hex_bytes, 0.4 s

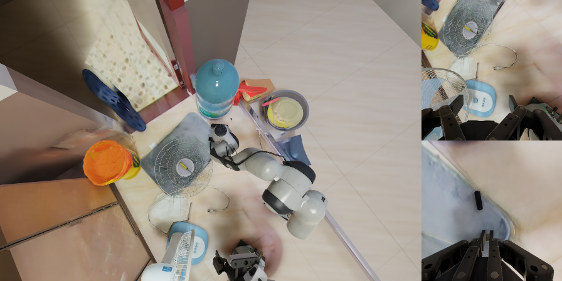R 52 1170 195, 0 100 0, 100 0 -7, 12. L 71 804 -391, -27 95 18, 96 28 -6, 87. Camera 1191, 0 99 17, 100 0 0

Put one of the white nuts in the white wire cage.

8017FC7FE800800800FEA800800800800800800015
